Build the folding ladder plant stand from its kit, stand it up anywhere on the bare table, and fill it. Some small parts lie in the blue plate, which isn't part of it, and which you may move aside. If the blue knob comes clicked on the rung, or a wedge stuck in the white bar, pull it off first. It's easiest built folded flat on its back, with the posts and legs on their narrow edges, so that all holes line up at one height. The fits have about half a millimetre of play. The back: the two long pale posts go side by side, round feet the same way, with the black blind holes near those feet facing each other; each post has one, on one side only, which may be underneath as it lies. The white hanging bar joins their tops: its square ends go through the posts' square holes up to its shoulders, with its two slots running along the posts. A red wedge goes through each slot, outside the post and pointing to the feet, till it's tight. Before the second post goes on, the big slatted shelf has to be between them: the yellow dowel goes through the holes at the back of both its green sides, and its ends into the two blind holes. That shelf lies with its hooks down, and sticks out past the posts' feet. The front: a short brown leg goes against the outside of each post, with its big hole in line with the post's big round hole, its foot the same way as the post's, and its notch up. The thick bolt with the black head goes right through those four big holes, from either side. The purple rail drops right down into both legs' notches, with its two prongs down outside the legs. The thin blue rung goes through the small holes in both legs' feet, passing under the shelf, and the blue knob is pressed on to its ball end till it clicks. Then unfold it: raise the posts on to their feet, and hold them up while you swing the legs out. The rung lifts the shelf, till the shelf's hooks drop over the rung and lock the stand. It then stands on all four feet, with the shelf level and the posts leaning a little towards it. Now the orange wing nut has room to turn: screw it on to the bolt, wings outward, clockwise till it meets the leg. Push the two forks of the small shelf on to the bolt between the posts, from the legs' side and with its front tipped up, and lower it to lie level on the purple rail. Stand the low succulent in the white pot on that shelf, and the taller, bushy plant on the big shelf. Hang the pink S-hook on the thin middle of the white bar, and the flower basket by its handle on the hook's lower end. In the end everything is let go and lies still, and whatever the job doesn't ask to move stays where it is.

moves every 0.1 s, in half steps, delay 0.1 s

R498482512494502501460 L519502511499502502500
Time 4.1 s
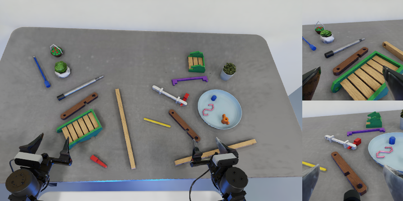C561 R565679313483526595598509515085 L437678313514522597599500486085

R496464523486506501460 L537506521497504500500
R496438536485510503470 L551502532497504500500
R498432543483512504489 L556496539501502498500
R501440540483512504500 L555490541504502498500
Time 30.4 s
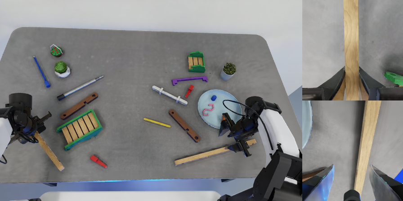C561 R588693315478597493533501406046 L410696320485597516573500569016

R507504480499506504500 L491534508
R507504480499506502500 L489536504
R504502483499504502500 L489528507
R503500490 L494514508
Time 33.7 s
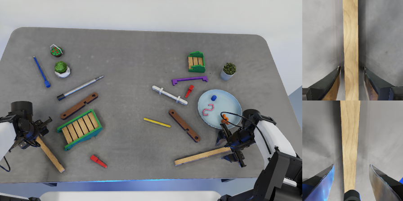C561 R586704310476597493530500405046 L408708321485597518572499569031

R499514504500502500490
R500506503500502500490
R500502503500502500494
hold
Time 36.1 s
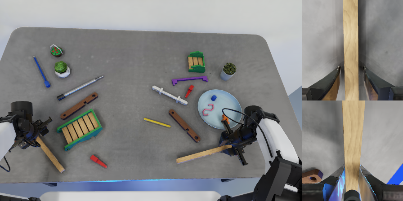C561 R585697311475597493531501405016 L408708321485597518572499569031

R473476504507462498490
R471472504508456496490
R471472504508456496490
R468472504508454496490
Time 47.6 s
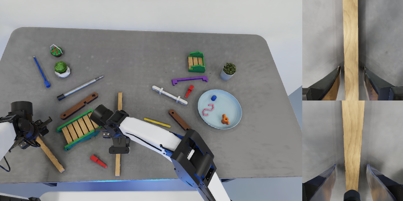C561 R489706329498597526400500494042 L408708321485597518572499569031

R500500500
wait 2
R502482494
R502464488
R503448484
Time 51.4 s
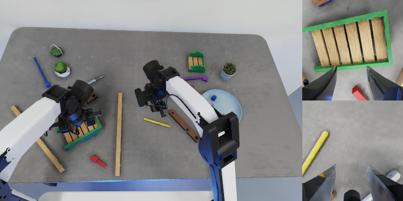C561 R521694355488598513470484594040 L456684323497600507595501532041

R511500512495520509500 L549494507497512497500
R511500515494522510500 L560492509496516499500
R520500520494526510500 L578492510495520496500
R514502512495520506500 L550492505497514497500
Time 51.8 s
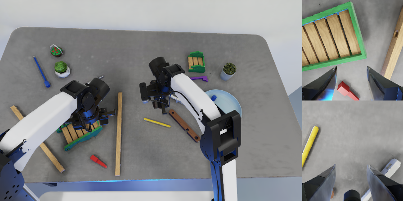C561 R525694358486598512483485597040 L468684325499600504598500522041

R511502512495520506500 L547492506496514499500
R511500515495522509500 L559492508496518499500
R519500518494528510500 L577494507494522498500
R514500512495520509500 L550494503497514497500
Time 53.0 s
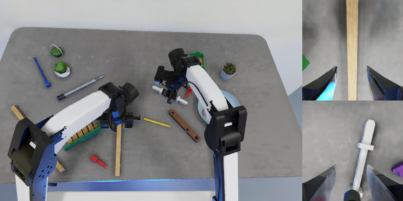C561 R536694369480597513528493596040 L487695326501600498600499503041

R508500512496518507500 L500498503
R509502511496516507500 L500496503
R506500508496512507500 L500496503
R505500509496512507500 L500496503
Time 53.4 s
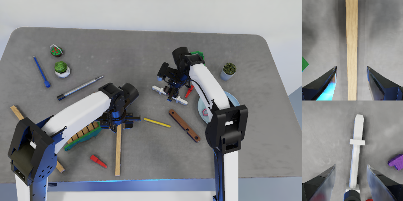C561 R538694371479597514538495592040 L487695327502600498600498503041

R506500508496512505500 L500496503
R505500507496510505500 L500496503
R500500503497506503500 L500496503
L500496503
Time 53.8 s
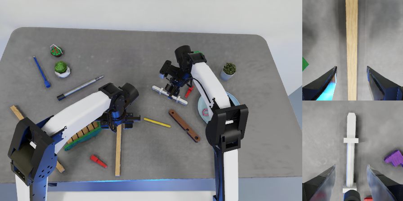C561 R539694373478597514544497590040 L487695327502600498600498503041

L500496503
hold
hold
hold
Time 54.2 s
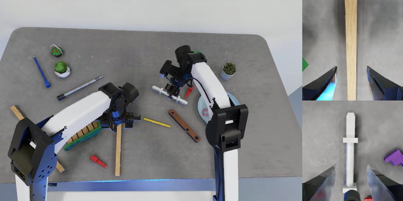C561 R539694373478597513544498590040 L488695327502600498600498503041

hold
hold
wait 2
R496516502 L500516500
R492532504 L499532502
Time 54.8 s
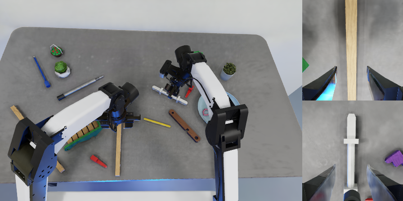C561 R539695373477596513545498590040 L488695327502600499600498503041

R491542505 L499544502
R489544507 L499546504
R491536508 L499540504
R492530506 L499534504
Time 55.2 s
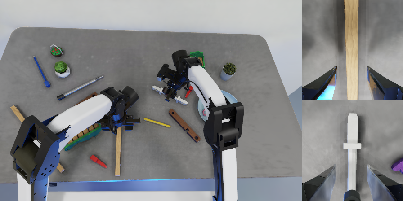C561 R537703373477596513544499590040 L487702327501600498600499503041

R495524506 L499528502
R496522505 L499526502
R499514504500500500493 L497518500
R500506503500500500493 L497510500
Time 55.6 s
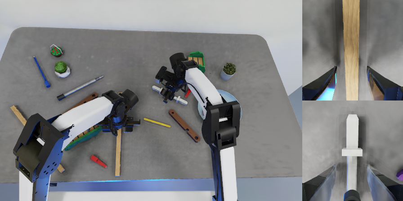C561 R536706374477596513544499590039 L488706327502600499600498503041

L497506500
L497504500
L497504500
L497504500
R502500501500500500467 L498504499
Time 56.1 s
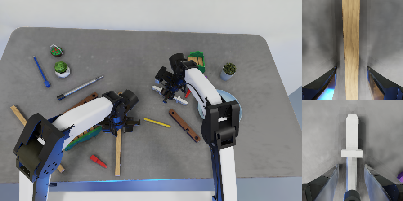C561 R536707374477596513544499590033 L488706327502600499600498503041

R502498501502500501467 L498504499
R501500498500500500480 L497504500
R501500498500500500488 L497504500
R501500498500500500488 L498504499
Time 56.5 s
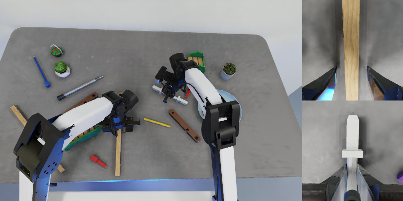C561 R536707374476596513544499590013 L488706327502600499600498503041

R501500498500500500488 L498504499
R501486498 L497504500
R501476498 L497504500
R501470498 L497504500
R501470498 L498504499
R501472498 L497504500
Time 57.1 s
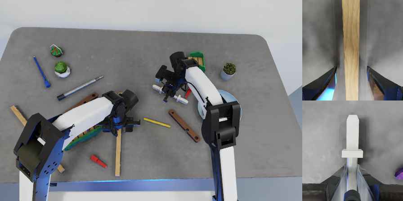C561 R536704374476596512544499590013 L488706327502600499600498503041

R502472501 L498504499
R500474500 L498504499
R501474498
R501474498 L498504499
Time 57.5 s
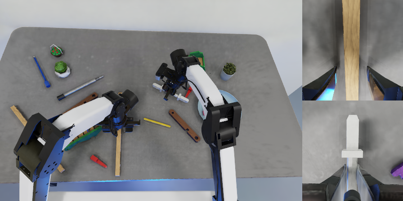C561 R536701374476596512545500590013 L488706327502600499600498503041

R500478500 L498504499
R500486500 L498502499500500500494
R501490498 L498502499500500500494
R500490500
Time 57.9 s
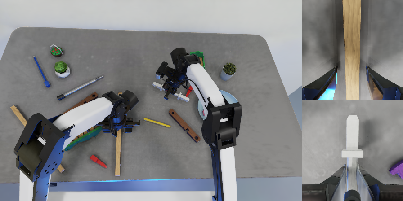C561 R536699374476596512545500590013 L487707327502600498600499503037

R501490498
R500490500
R500490500
R500490500
R500490500
R500490500
R500490500
R500492500
R500496500
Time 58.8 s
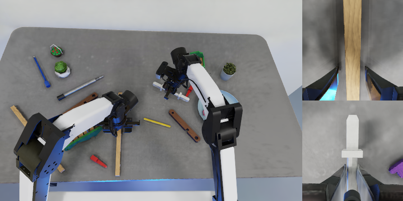C561 R536698374476596513545499590013 L487707327502600499600498503036

hold
hold
hold
R500496479 L500500500500500500464
R499494457500496500490 L500500500500500500464
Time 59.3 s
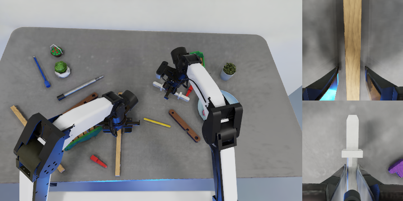C561 R536698372476596512544500590013 L487707327502600499600498503022

R498490441503492500490 L500500500500500500478
R496488434503490500490 L500500500500500500484
R495490441503490500490 L500500500500500500484
R495492441503490500490 L500500500500500500484
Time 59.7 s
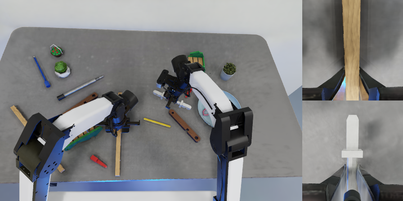C561 R536696361476597511541500591013 L487707327502600499600498503016

R497494435503490500490
R497492429503490500490
R492492431503490500490
R491494430503490500490
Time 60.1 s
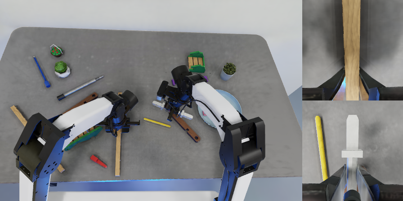C561 R535695347475596509535500594013 L487707327502600499600498503016

R491496430503488500490
R491498430503488500490
R490500431501488498490
R488500430501490498490 L500502500
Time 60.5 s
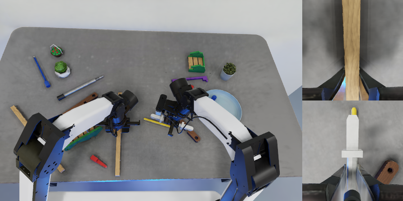C561 R534694333474596507528500596013 L487707327502600499600498503016

R485500430503490497490
R482500431504488498490
R480500434503488500490
R476500435501490498490
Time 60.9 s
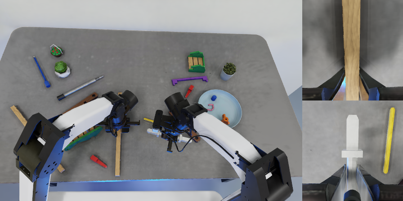C561 R530694318474596505519500598013 L487707327502600499600498503016

R470500436501490498490
R470502436501488498490
R465504439504488498490
R459506443504488498490
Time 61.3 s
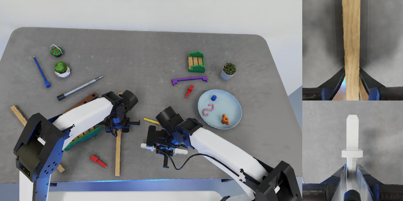C561 R524694305474597502510500599013 L487707327502600499600498503016

R456506447503488500490
R453512450503488500490
R452516455503490500490
R455518460501490498490
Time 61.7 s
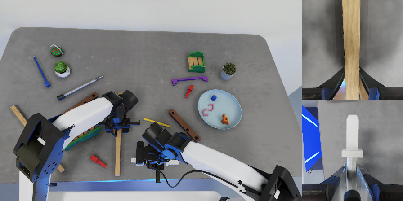C561 R516696293474596500500500600013 L487707327502600499600498503016

R471514476
R480520486503498500490
R482524493504498498490
R485528493
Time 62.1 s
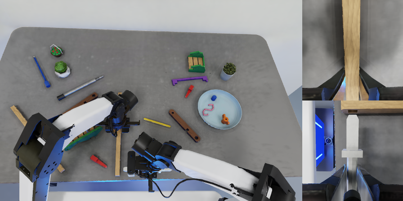C561 R510699288474597499495500600013 L487707327502600499600498503016

R488524495503498500490
R493518499
R495516503
R497516503
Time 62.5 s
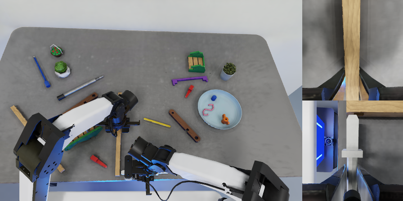C561 R508702286474597499494500600013 L487707327502600499600498503016

R499518504
R500518503
R499518504
R499512504
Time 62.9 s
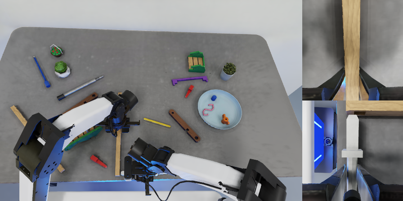C561 R508705286474597499493500600013 L487707327502600499600498503016

R499506504
R500502503
R500504503
R502504504
R502502504
R502502501
hold
R502502504
R502502504
R502502504
hold
R502502504
R502502504
hold
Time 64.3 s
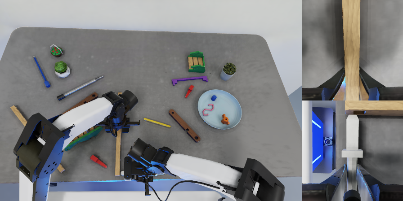C561 R508706286474597499494499600013 L487707327502600499600498503016

hold
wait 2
R499500504
R501500508
R499500507
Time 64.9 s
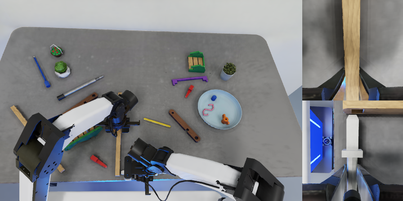C561 R508706287474597500494499600013 L487707327502600499600498503016

R497498503
R492498501
R487498500
R486498498
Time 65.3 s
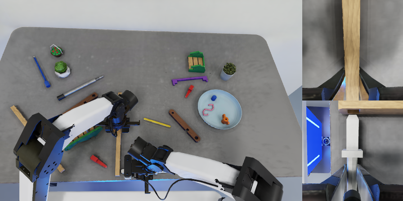C561 R508707288474597500494499600013 L487707327502600499600498503016

R486498498
R486498498
R484498497
R484498497
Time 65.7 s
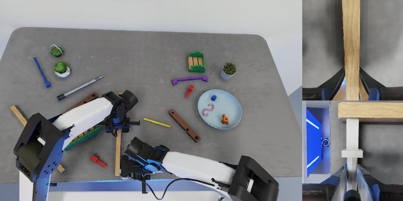C561 R506707288475597500494498600013 L487707327502600499600498503016

R480498496
R481500497
R483500496
R491498495
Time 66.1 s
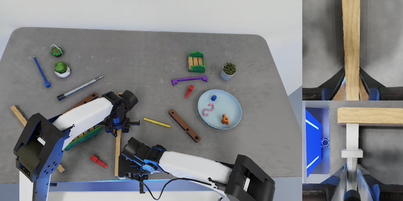C561 R504707288475597500494498600013 L487707327501600499600499502016

R495498496
R495498496
R495498496
R497498495
R497498495
R498498496
R497498497
R497498497
R497498497
R498498496
R490498497
R483498496
R477498496
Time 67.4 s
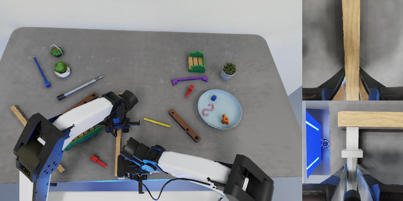C561 R503707288475597500494498600013 L487707327501600499600499502016

R478498495
R485498496
R485498496
R483498496
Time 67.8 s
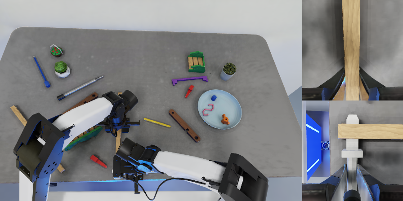C561 R499707288475597500494498600013 L487707327501600499600499502016

R485498496
R485498496
R485498496
R488498495
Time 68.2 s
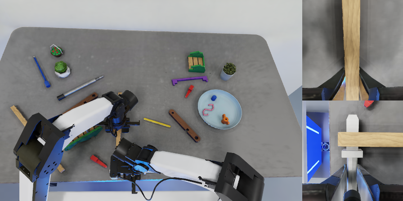C561 R497707288475597500494498600013 L487707327501600499600499502016

R494498495
R495498496
R495498496
R495498496
R495498496
R497498497
R497498497
R498498496
R498498496
R497498497
R497498497
R498498496
R500498497 L500500500500500500530
R503498497 L502500501500500500530
